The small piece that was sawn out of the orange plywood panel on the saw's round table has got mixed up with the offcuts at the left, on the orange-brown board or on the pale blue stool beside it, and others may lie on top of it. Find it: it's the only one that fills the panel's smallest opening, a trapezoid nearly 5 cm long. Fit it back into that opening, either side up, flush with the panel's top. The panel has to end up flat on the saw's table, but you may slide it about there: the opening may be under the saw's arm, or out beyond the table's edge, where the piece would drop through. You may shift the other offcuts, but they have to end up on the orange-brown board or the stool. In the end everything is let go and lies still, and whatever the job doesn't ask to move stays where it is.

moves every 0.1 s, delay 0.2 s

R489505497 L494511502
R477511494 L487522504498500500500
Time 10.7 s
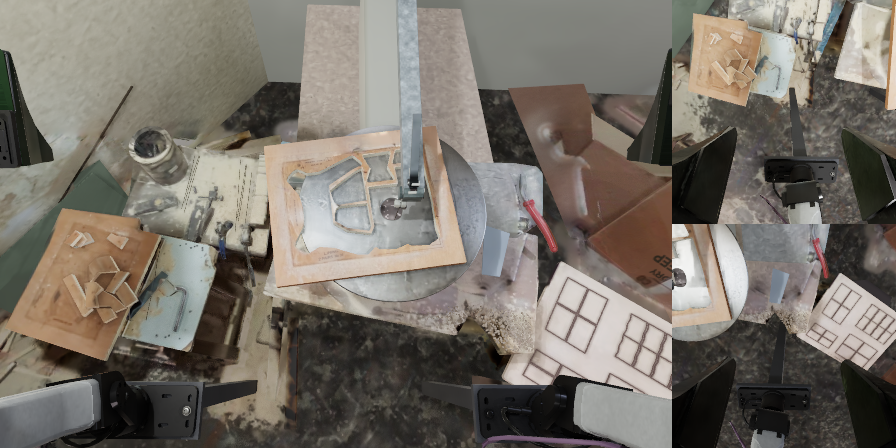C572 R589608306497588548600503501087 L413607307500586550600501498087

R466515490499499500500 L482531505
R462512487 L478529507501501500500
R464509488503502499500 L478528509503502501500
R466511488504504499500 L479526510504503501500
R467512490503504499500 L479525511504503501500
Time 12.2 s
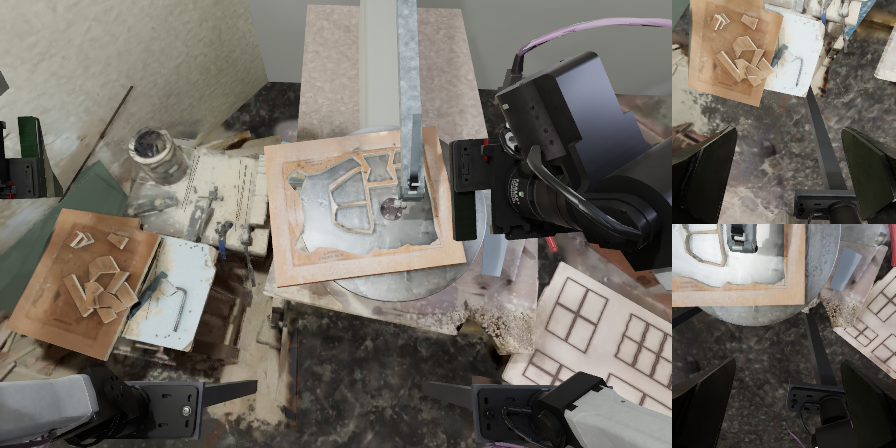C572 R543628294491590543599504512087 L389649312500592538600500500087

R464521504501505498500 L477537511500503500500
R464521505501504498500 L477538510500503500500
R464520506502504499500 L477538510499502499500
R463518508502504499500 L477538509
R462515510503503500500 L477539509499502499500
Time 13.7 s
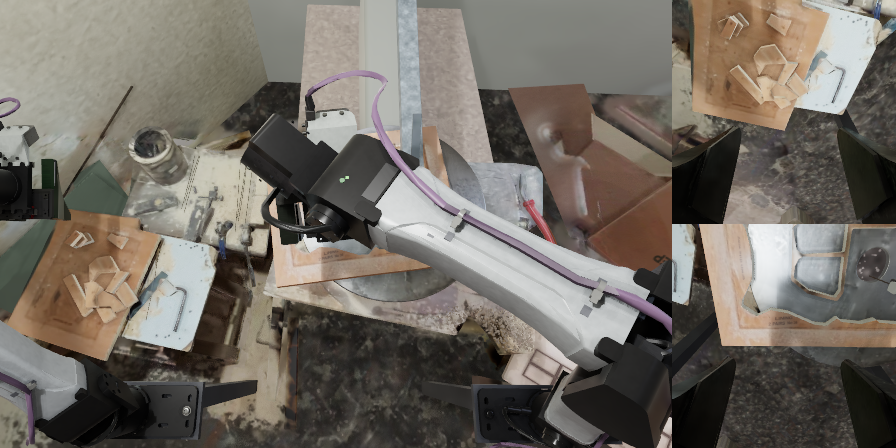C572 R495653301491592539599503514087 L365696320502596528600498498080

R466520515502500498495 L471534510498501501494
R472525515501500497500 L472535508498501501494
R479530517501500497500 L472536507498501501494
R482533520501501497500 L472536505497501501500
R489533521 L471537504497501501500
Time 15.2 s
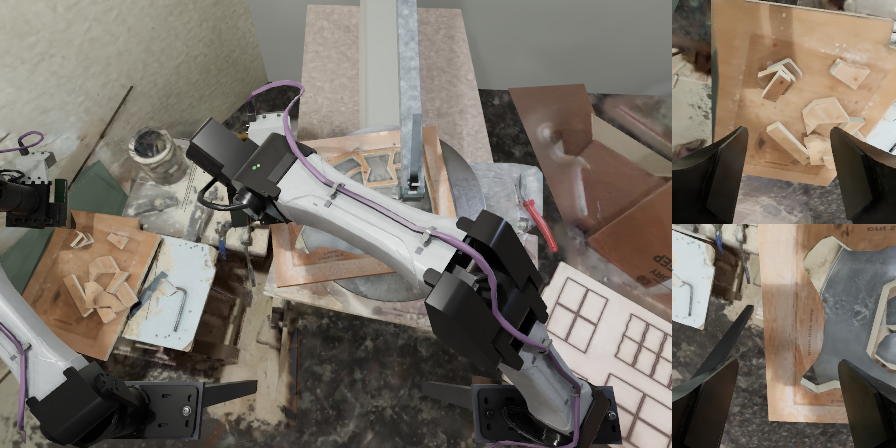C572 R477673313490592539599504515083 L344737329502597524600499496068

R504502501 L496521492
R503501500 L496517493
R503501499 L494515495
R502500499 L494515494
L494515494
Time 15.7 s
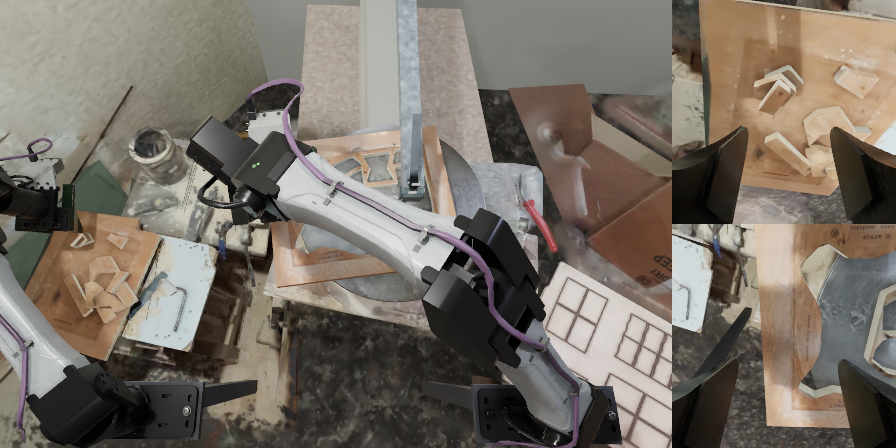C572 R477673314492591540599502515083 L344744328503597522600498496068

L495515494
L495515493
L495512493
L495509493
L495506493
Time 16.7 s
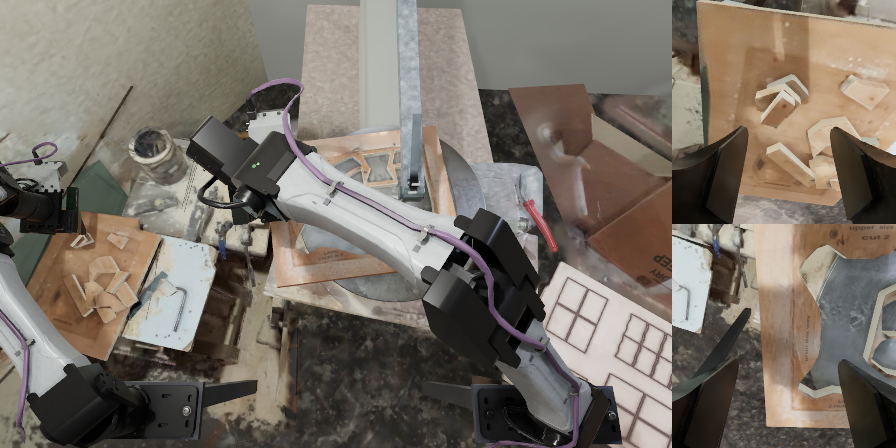C572 R477673314492591540599502515083 L343748329502597523600499496068

L502503496
L502501499
L502500500
L502500499
L503500498
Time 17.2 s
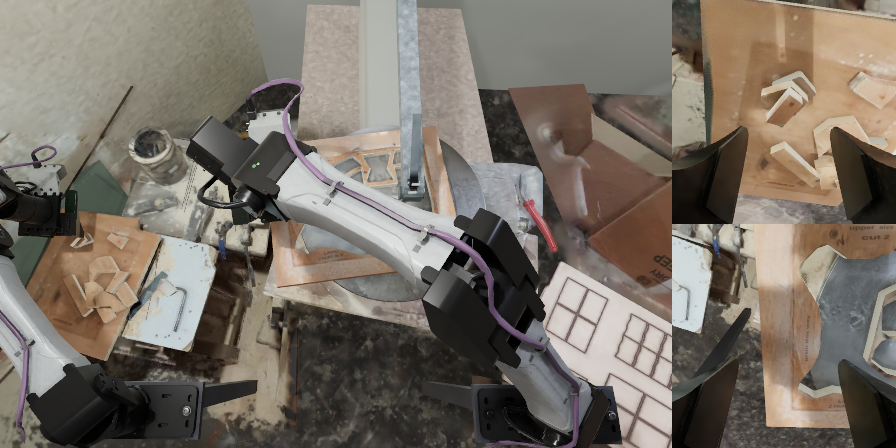C572 R477673314492591540599502515083 L341749328501598522600500496068

L504500498
L503500498
L503500499
L502500499
hold
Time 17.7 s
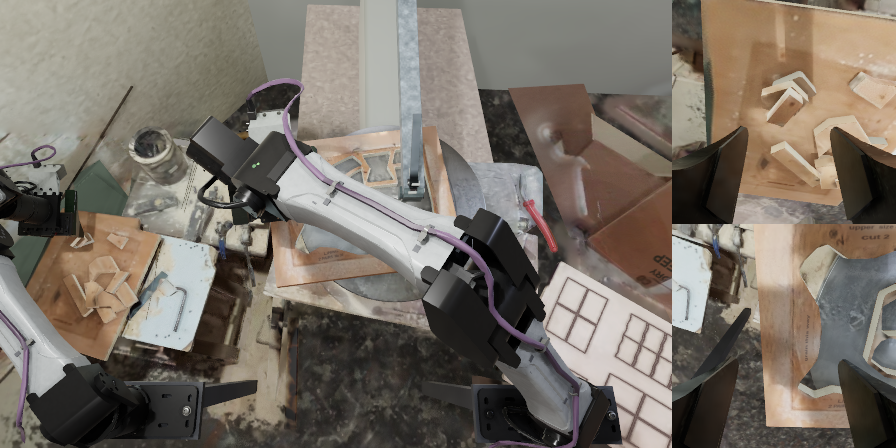C572 R477673314492591540599502515083 L342749327501598522600499496068

hold
R498509503501500502500 L500509501
R496516505502500503500 L499516501499500499500
R497517504 L499516502
R496516504 L499516501
R495513504502500502500 L499512502
R496512503 L496508504
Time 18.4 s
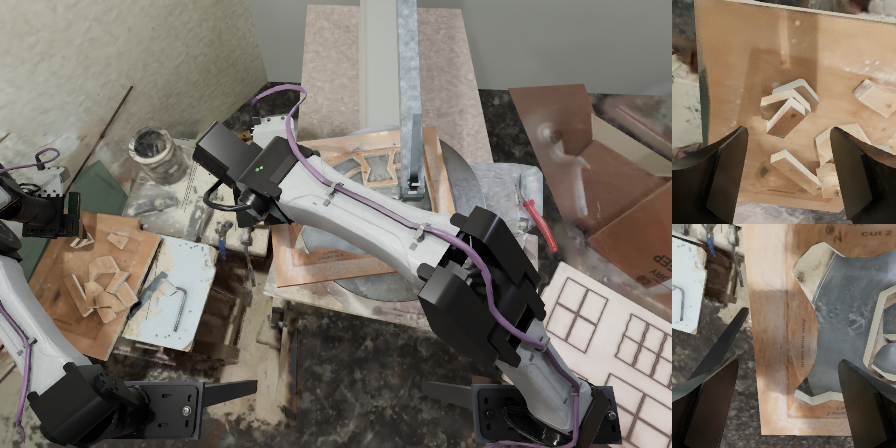C572 R478677314492591540599502515083 L342755327503598520600498496068

R497513501 L497507503
R499516500500499500500 L499506502
R501518499 L499506502
R500515500 L499505502
R499513500 L499506502
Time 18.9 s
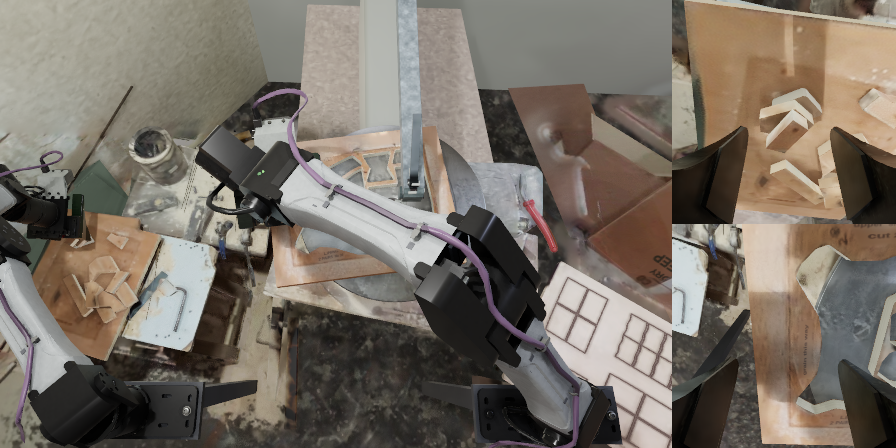C572 R478679314492591540599502515083 L341757328503598520600498496068

R498510501 L498507502501500501500
R498508501 L498507502
R499508500 L498504502
R499509500 L497502504
R499507500 L496500505
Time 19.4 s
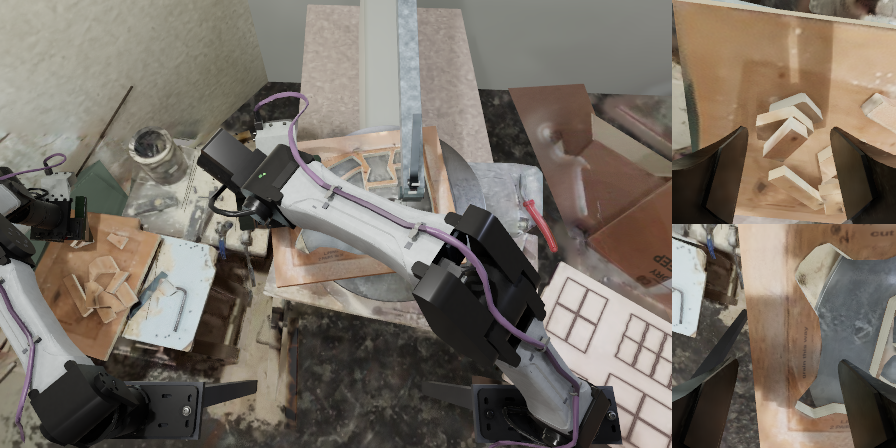C572 R478681314492591540599502515083 L342760327503598519600497496068

R498504501 L495499505
R498503500 L496499505
R500502500 L496499505
R501502499 L497500504
L498500503
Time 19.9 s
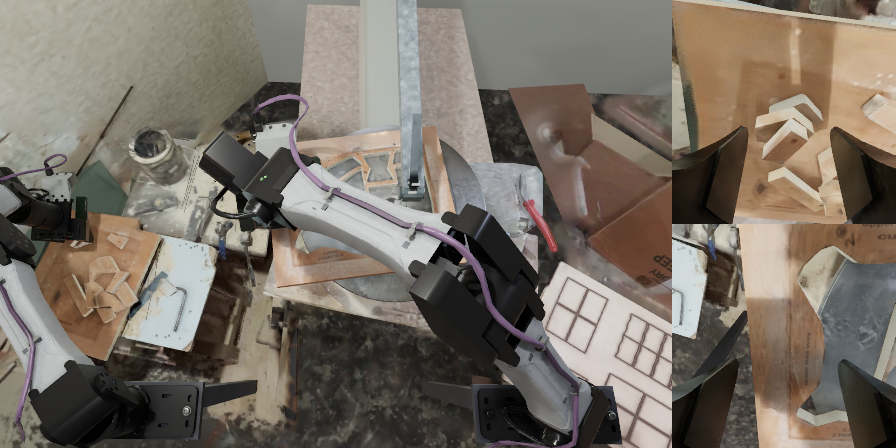C572 R478682314491591540599503515083 L342760328503598520600498496068

L499501502
hold
hold
hold
hold
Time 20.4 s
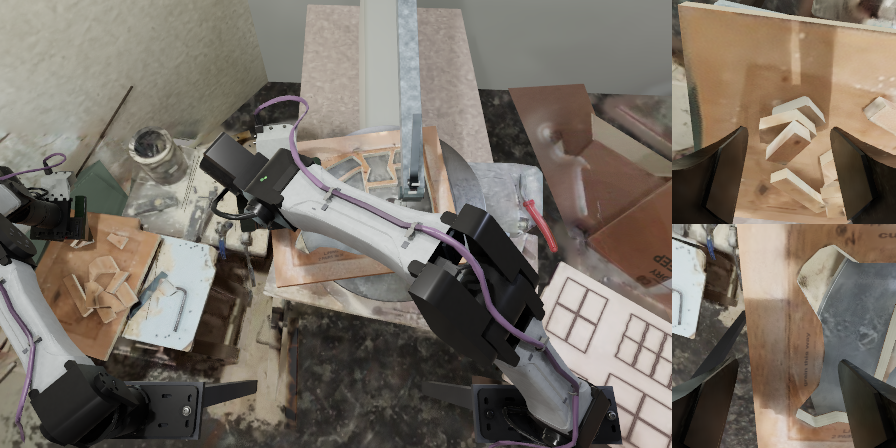C572 R478682314491591540599502516083 L341760328502598521600498496068

hold
hold
R500500500499500499460 L501501499500500499460
R500500499499500499460 L501501499500500499460
R500499500499500500460 L501500499500500500460
R499498500500500500460 L500500499500500500460
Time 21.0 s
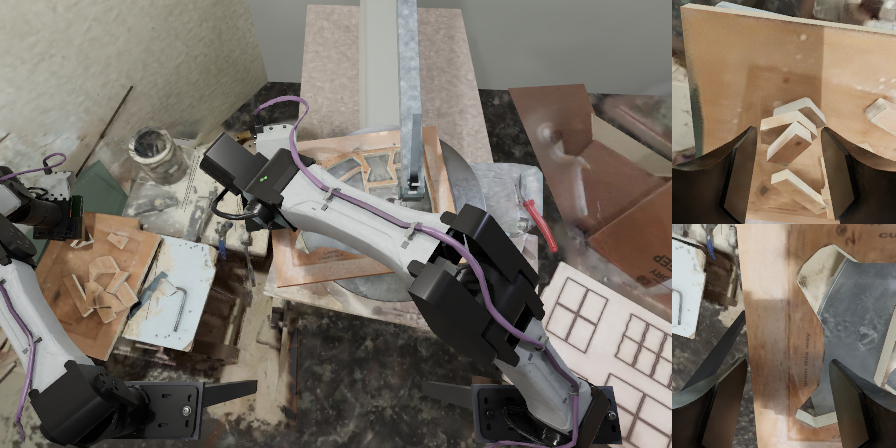C572 R478683314492591540599502516057 L341760328502598521600499496045

R499498501500500500460 L500500499500500500460
R498498501500500500460 L501500499500500500460
R498496500 L501495499
R499494500 L501490499
R499494492500495500490 L499487497500501500490
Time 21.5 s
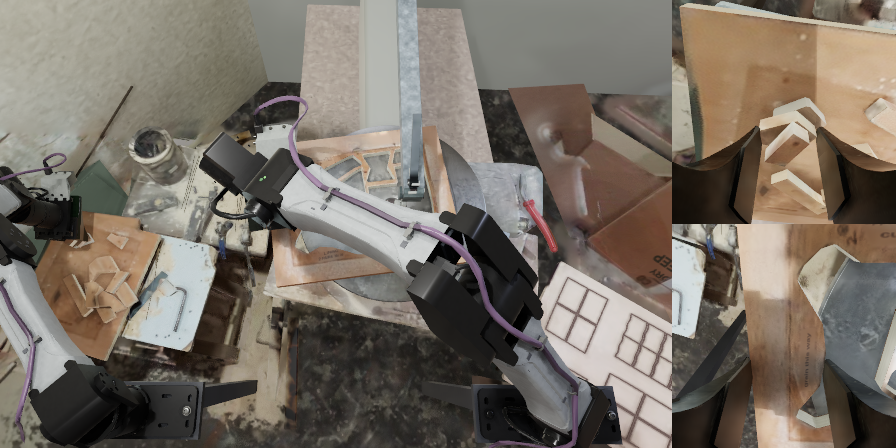C572 R478683314492591540599502516057 L341760328502598521600499496045

R498494484500490500490 L497483495500502500490
R498494475500484500490 L493484490499506499490
R501494467500479500490 L488484486500508500490
R499494461500476500490 L482484484500510500490
R498494456499474500490 L480485480500510500490
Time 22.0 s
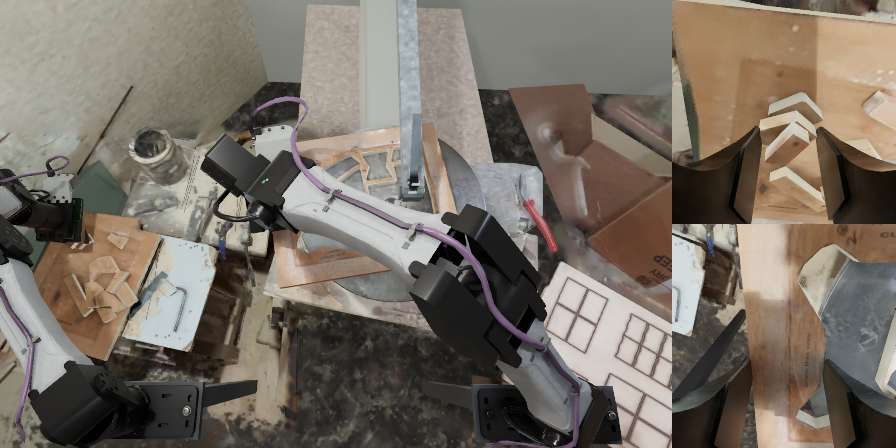C572 R479683312489591541597501523057 L342760326503598520600499492045

R499493455498474501490 L479485482501511500490
R501493455498474501490 L482485482501511499490
R503493455498475501490 L484487482500512499490
R505493455498475501490 L485488481500513499490
R506492455498474501490 L488491483500510498490
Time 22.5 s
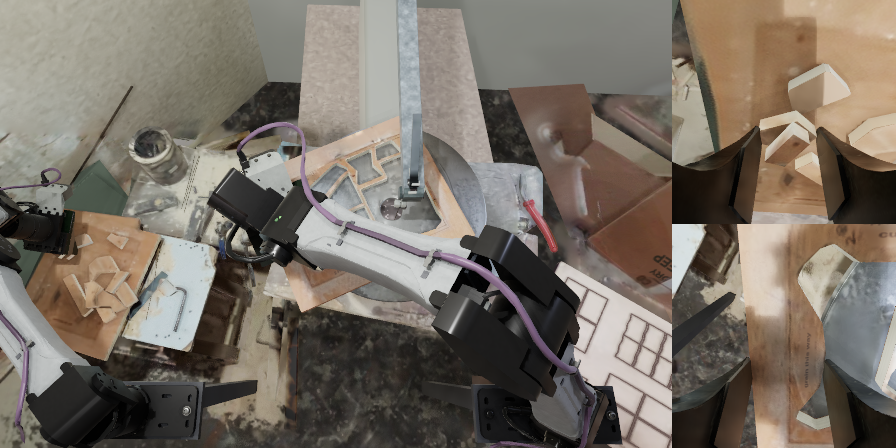C572 R480683301480591537588500547057 L335760320504598521598500480045

R508492455498474501490 L493495487500508498490
R510492455498474501490 L497498494500506497490
R512492456498475502490 L501503498500504497490
R513491457498475502490 L502505499500502497490
R514491459498475503490 L504506498500501496490
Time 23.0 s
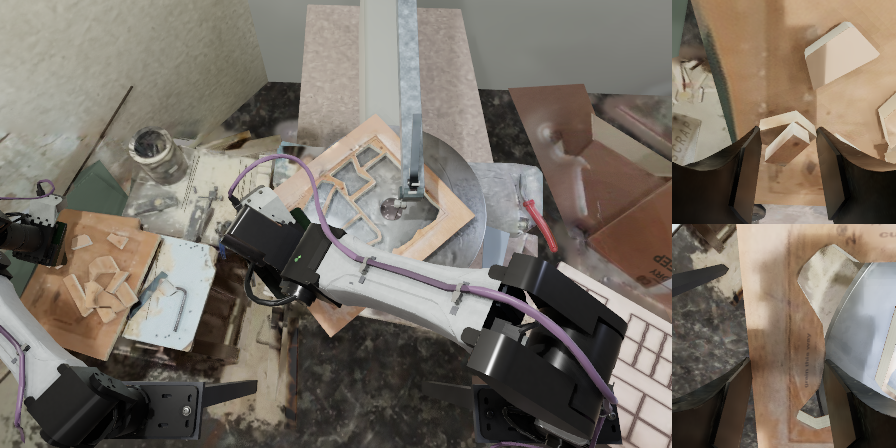C572 R485683286472591529571499571057 L331761316504598520596502471045

R515491460498475503490 L504506497500501496490
R517491461498475503490 L503504499500501497490
R519491462498475503490 L502501499501500497490
R519490464498475504490 L502499499501500497490
R512490472499481504490 L503499499501500497490
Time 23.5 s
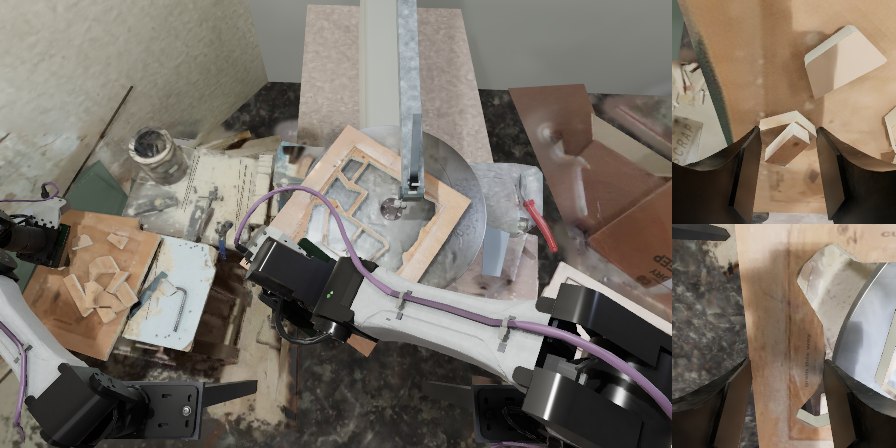C572 R493683276468592520552500586057 L331763315505598520596501471045

R511490475499483504490 L503499499501500497490
R509490477499484505490 L503499499501500497490
R511490477499484505490 L503499499501500497490
R510490479499486505490 L503499499501500497490
R507490482500487505490 L503499499500500497490
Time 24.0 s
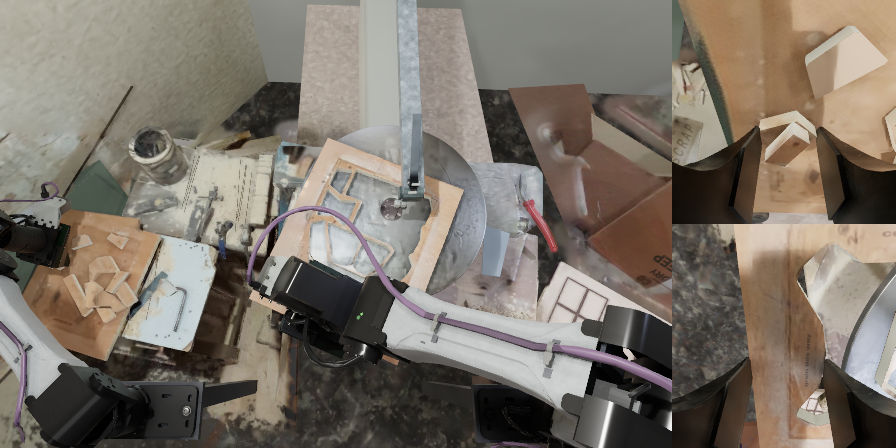C572 R500683269465593512535501593057 L331763315505598520596501471045

R506490483500489505490 L502499499
R504490485500490505490 L502499499
R503490486500491505490
R503490486500491505490
R502490488500492505490
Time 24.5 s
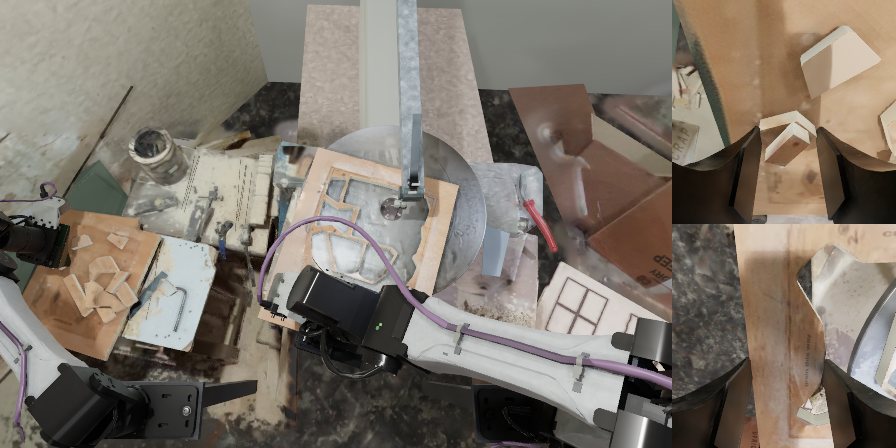C572 R503683266464593509527501596057 L332763315508598520596498471045

R500490489500494505490
R499492490500495505490 L498500501
R498494491500496505490 L498500501
R498494491500496505490
R498494491500496505490
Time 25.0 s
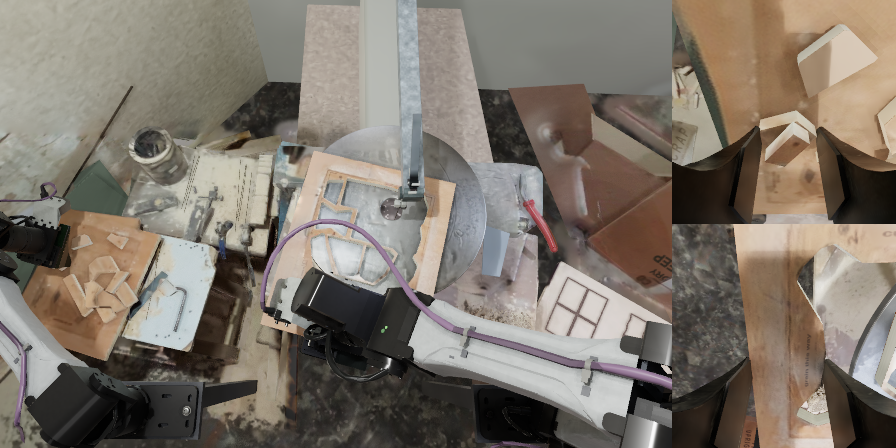C572 R504683265464593508524501597057 L332763315508598520596498471045

R498494491500496505490
R498494491499496505490
R498494491499496505490
R498494491500496505490
R497494492499497505490
R496494494499498504490
R494494498500499504490
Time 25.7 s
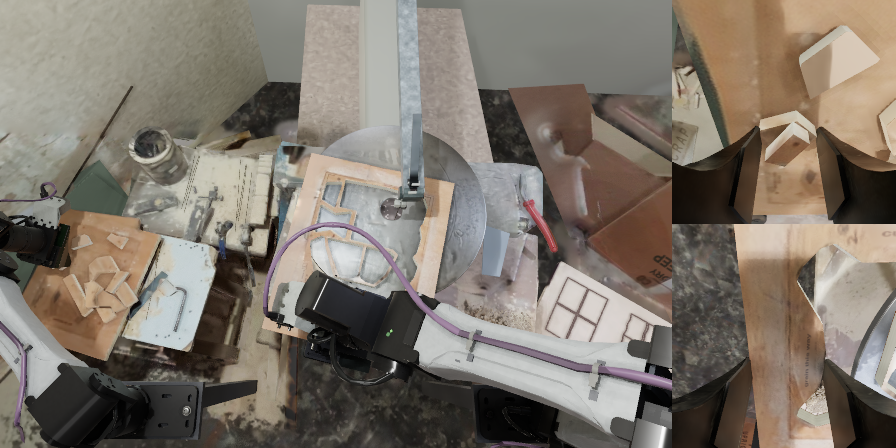C572 R505683263463593506521502598057 L332763315508598520596498471045

R494495500500500503490
R494495500500500503490
R494495501
R494495501
R494496501
R495497502
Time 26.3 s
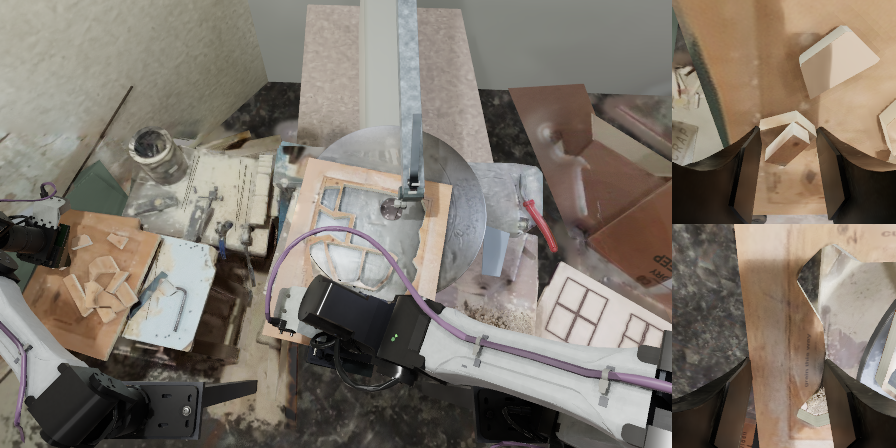C572 R505683262462592505520503598057 L332763315508598520596498471045

R495497502
R495497502
R495497502
R496497502
R496497502
R496497502
R497498502
R497498502
R498498502
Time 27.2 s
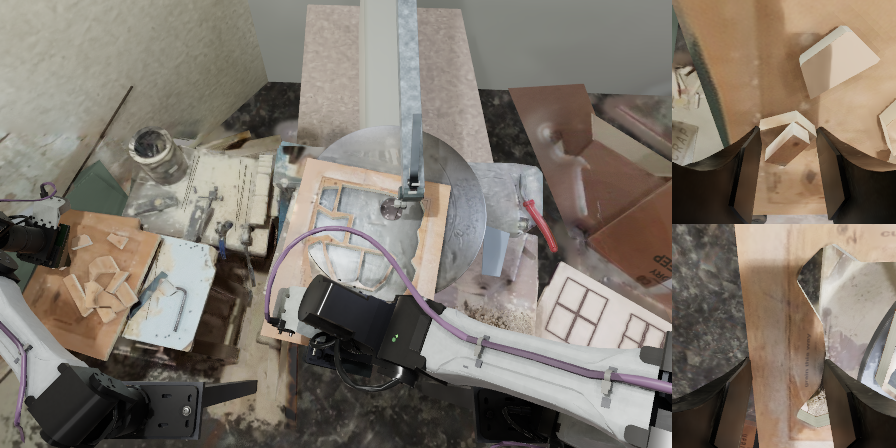C572 R504682262461592505520503598057 L332763315508598520596498471045

R498498502
R499499502
hold
hold
R501500501
hold
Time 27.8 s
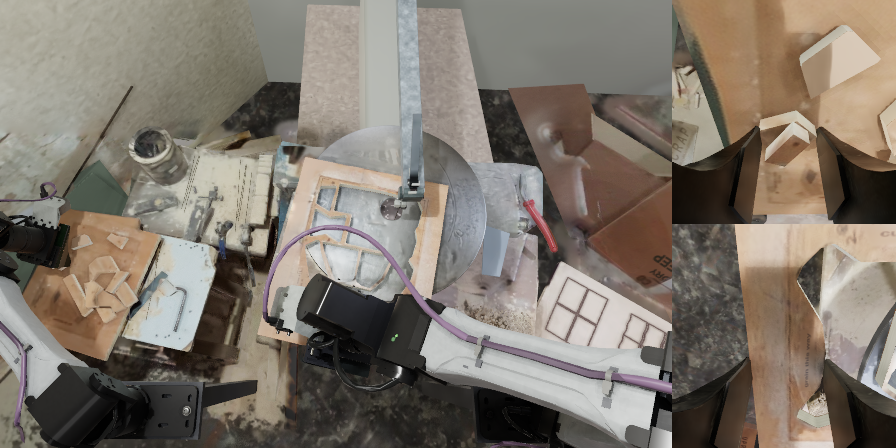C572 R503682262459591505520503598057 L332763315508598520596498471045

hold
R502500501
R502501501
R502501501
R502501501
R502501501 L500499500501500500518
L500500500500500500518
L500499500500500500517
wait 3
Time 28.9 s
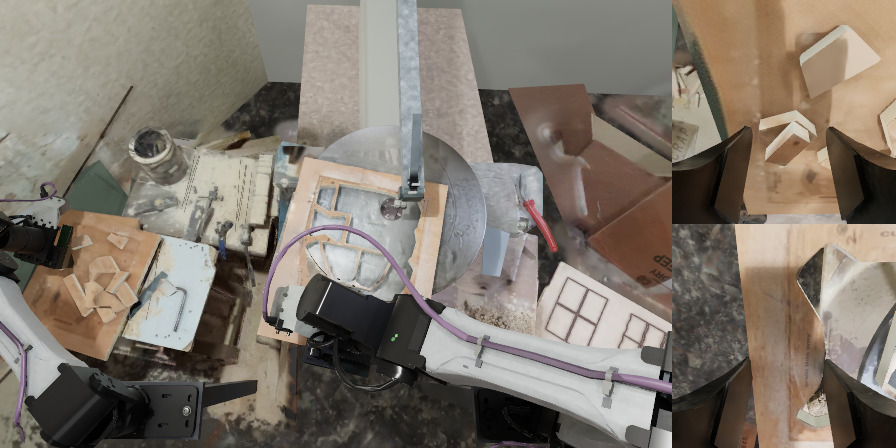C572 R503682262459591505520503598057 L332763315508598520596498471061

hold
L500488500
L500476500
L502471503500507500500
L495462513502513503500
L493462521503520505500
L498465523502525504500
L505471522501528503500
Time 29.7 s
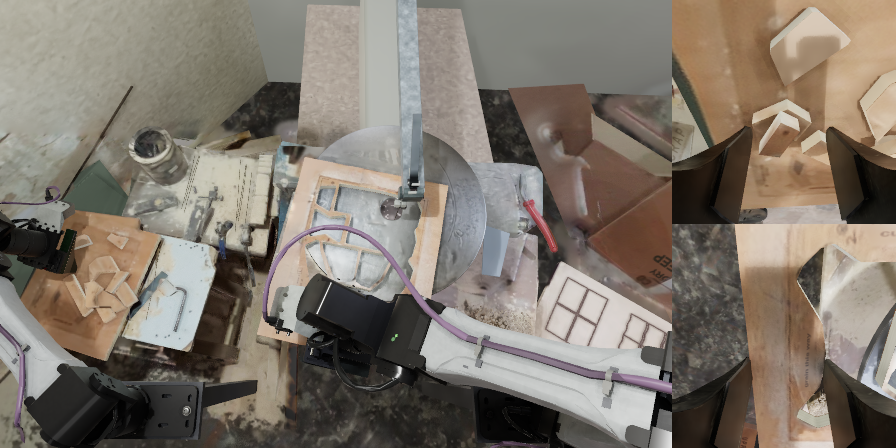C572 R503682262459591505520503598057 L334760313510598517593496464061

L511475521499531502500
L511476520499531502500
L509475520499531502500
L507475521499531503494
L506475522500531503494
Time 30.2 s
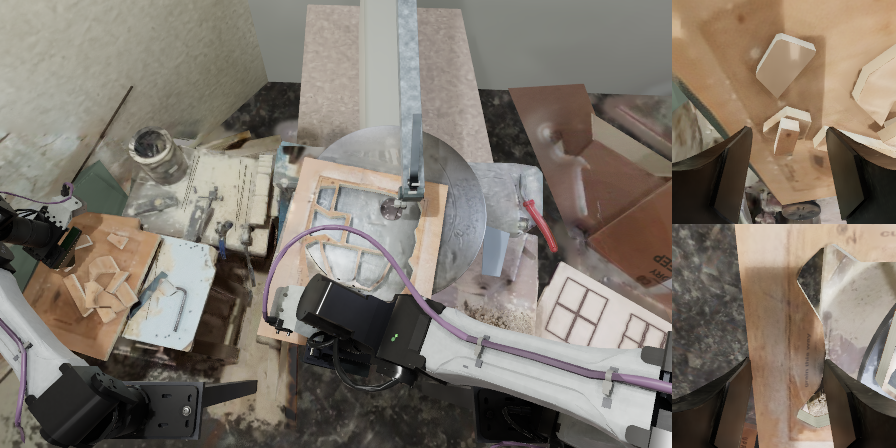C572 R503682262459591505520503598057 L339758317515598512575496434061

L502476520501524503495
L501476521501522503494
L499477520502520503494
L499477521502520503500
L498477521502516503500
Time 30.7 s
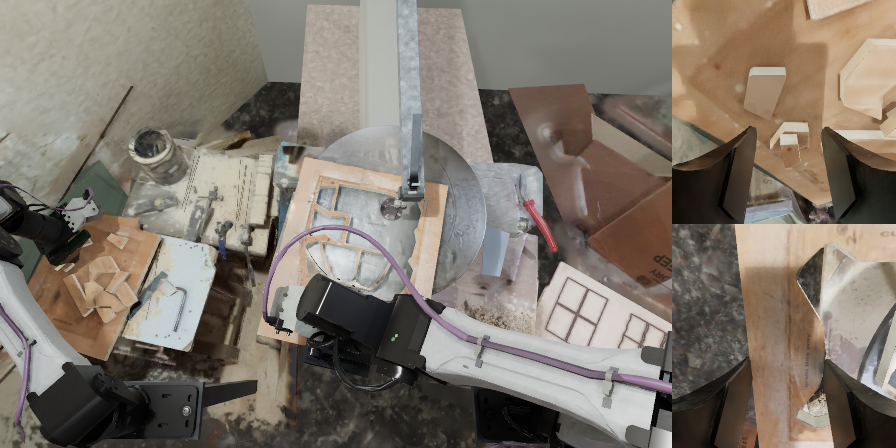C572 R503682262459591505520503598057 L342758320517598507556496418051

L498478521502515503495
L499478521501516503495
L501480521501517503500
L501481518501515503500
L501483515501510502500
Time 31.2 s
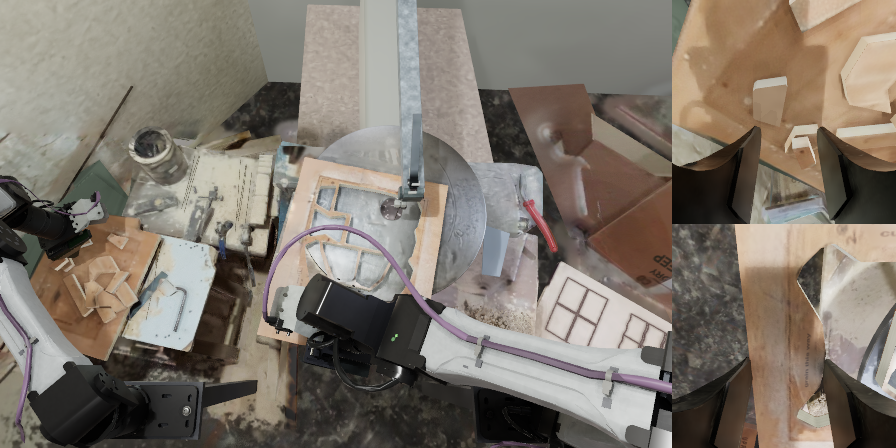C572 R503682262459591505520503598057 L343757323517598505542497409046

L499483511501507502500
L498483510501504501500
L498483510500504501500
L499483510500503501500
L498484510501503502500
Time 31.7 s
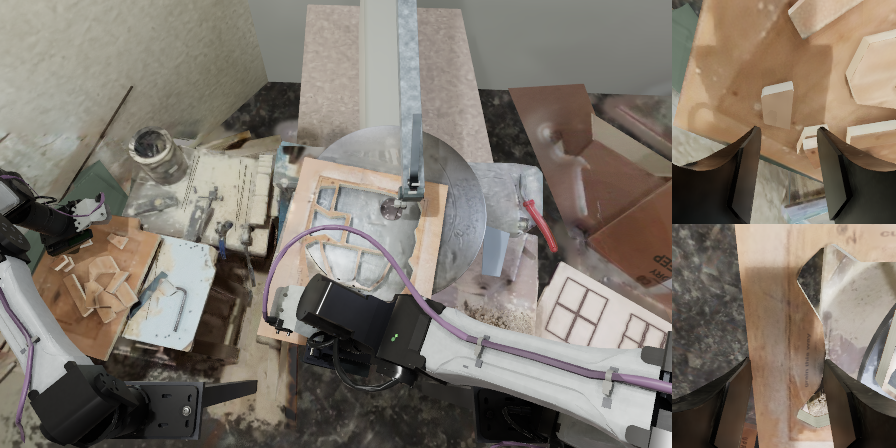C572 R503682262459591505520503598057 L344757324517598504535497407046

L497485511502502502500
L496488508
L498495502
L502503496
L504506494
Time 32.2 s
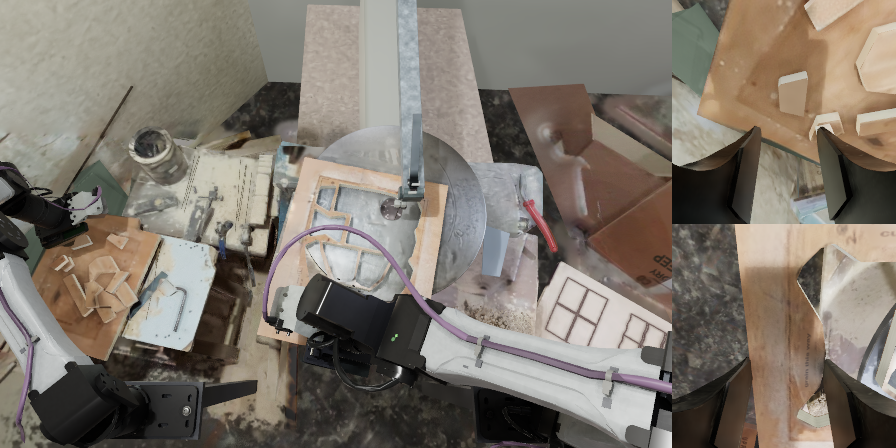C572 R503682262459591505520503598057 L342751328514599506533500406046

L504506494
L503506494
L502505496
L502505496
L502504497
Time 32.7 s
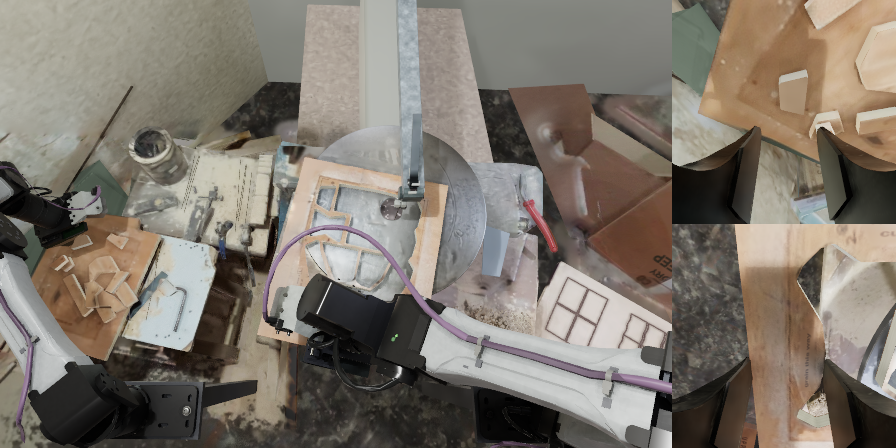C572 R503682262459591505519503598057 L343752328515599505533500406046

L502504497
L501503499
L501503499
L500503499
L500503499
L501503499
L501503499
L501503499
L500503499
L501503499
L501502499
L502510500
L502517500
L501517500
L500518501
L498513504
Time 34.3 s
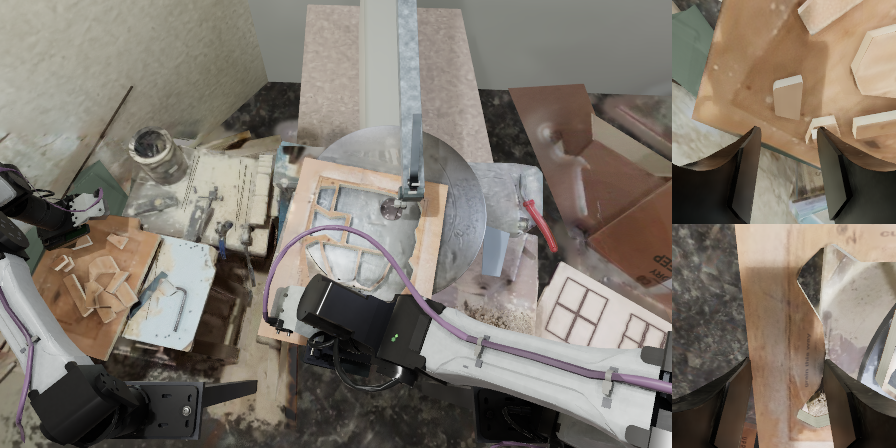C572 R503682262459591505519503598057 L344755326516599503533498406046

L496509507
L495508507
L496509507
L496508507
L496508507
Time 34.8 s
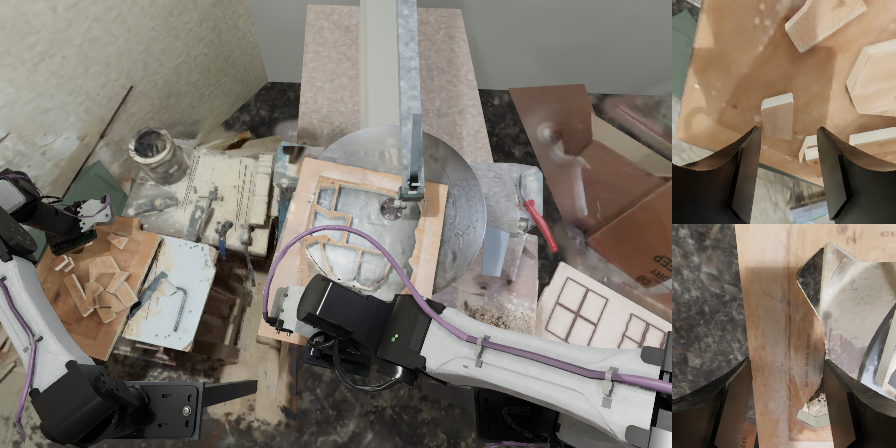C572 R503682262459591505519503598057 L345760325517599503533497406046

L496508507
L495507508
L496505506
L497502506
L497501505
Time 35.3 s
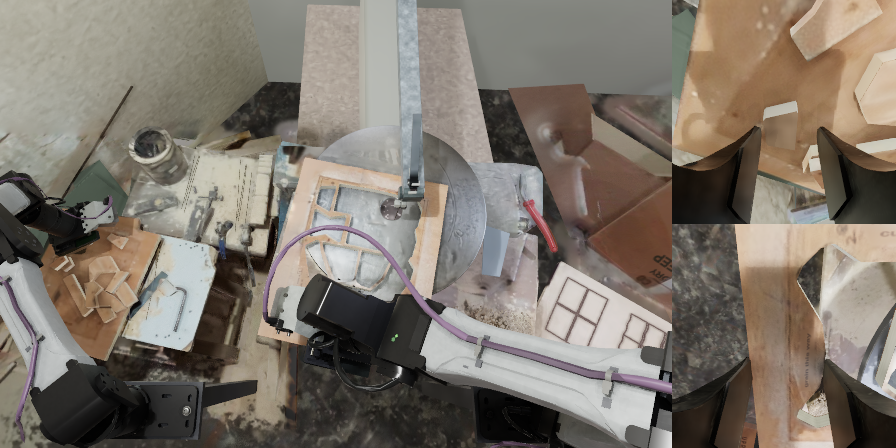C572 R503682262459591505519503598057 L345763325516599503533498406046

L497500506
L497500505
L498500505
L499501503
L500501502
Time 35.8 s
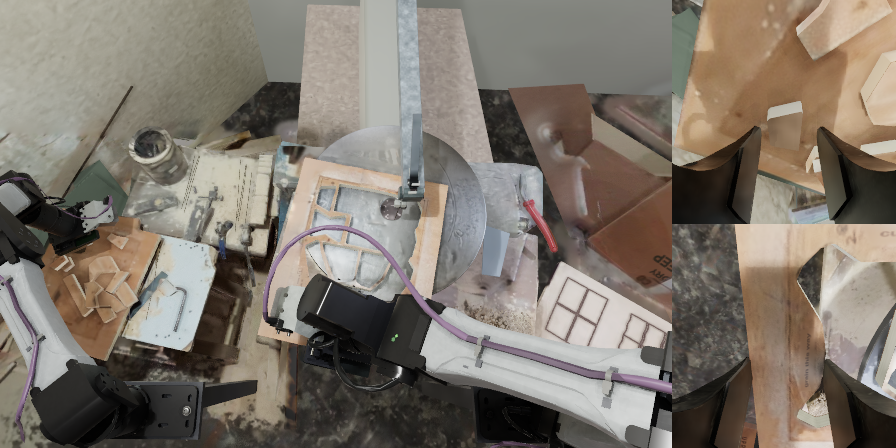C572 R503682262460591505519503598057 L344762326516599504533499406046

hold
hold
hold
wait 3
L500500500500500500460
L500500500500500500460
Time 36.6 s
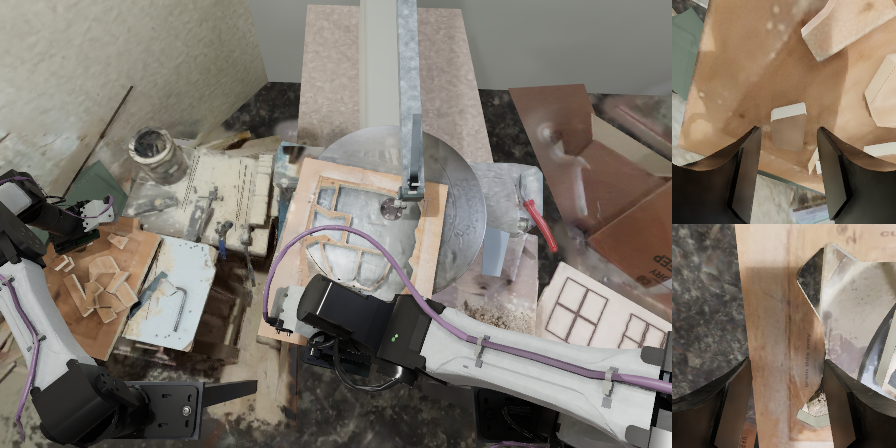C572 R503682262460591505519503598057 L344763327515599504533499406046

L500500500500500500471
L500500500500500500476
L500500500500500500476
L500500500500500500476
L500491500
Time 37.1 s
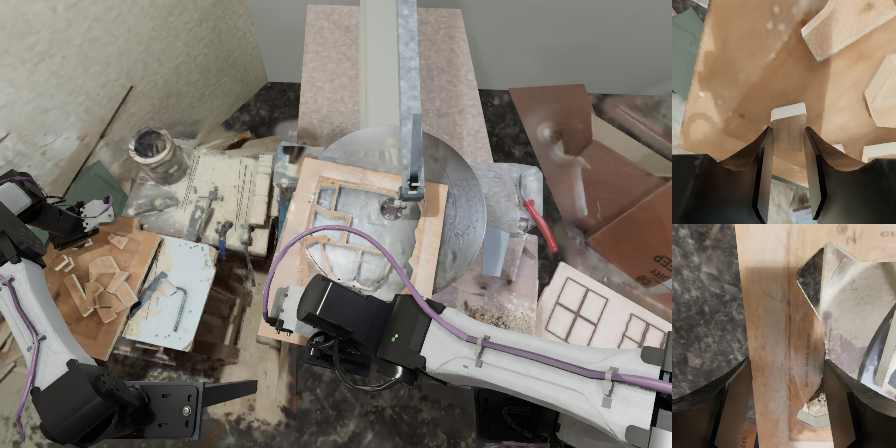C572 R503682262460591505519503598057 L344763327515599504533499406025

L500482500
L501474500
L502465500
L504447505500497501490
L504431511502494502490
L510421516503492503490
L515419518504491504490
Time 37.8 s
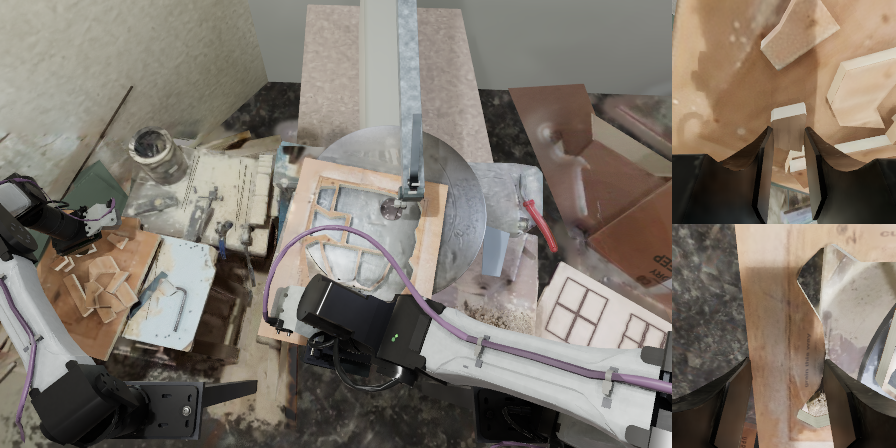C572 R503682262460591505519503598057 L350757321519598499534492406025

L530427514503489503490
L543435508502488501490
L552440505501487500490
L554441505501486500490
L553440506502485500490
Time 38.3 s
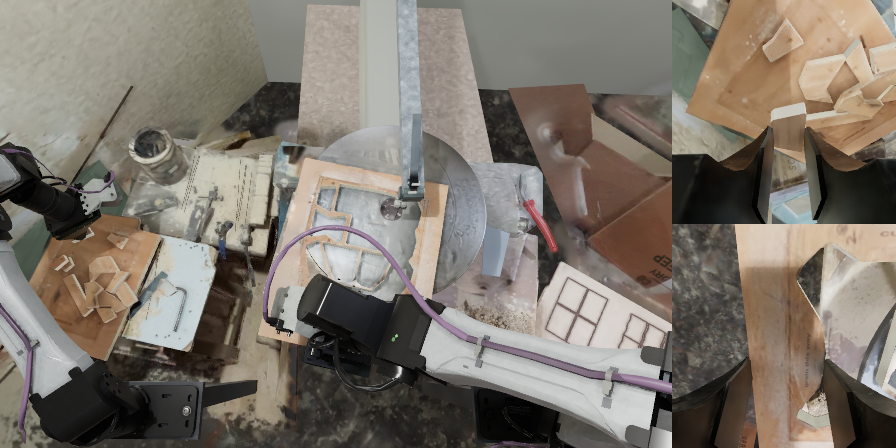C572 R504682262460591505519503598057 L364734324518598499543491410025

L553439506503484500490
L555440504503484499490
L557441503503484498490
L559443501502484497490
L562443497501484496490
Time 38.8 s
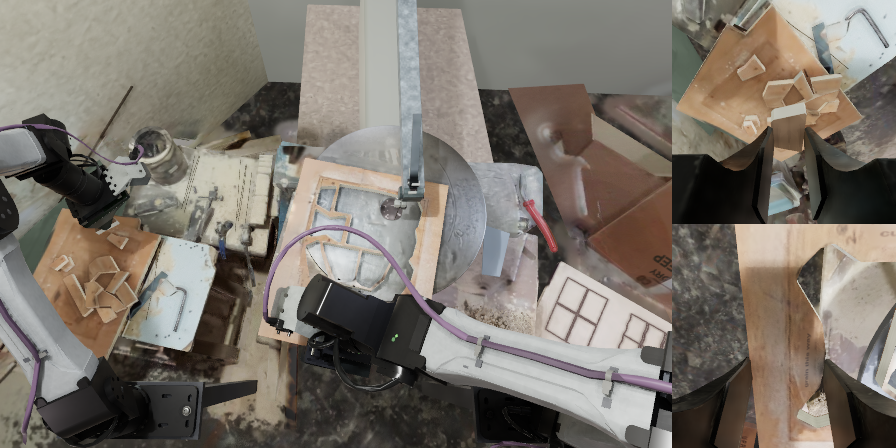C572 R504682262460591505519503598057 L386715325515599500555491417025

L564443492499484495490
L565443488498484494490
L565444487497484494490
L565445484496483494490
L565445483496483494490
